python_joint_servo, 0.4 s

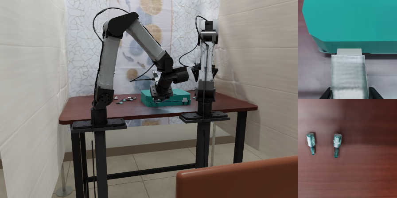R joints -27 117 105 -79 -1 -27, 349 -404 120, 0 1 -100, 0 -100 -1, 97. L joints -81 101 55 -36 -45 -77, 168 -61 50, 71 1 -70, 1 -100 -1, 29. Camera -862 240 291, 95 -24 -21, -24 -97 0
right.servo_j([-0.463, 2.036, 1.840, -1.377, -0.011, -0.467])
right.gripper.move(0.097)
left.servo_j([-1.408, 1.760, 0.968, -0.626, -0.784, -1.350])
left.gripper.move(0.029)

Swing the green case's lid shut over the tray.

right.gripper.move(0.098)
left.servo_j([-1.409, 1.797, 0.938, -0.585, -0.766, -1.370])
left.gripper.move(0.015)
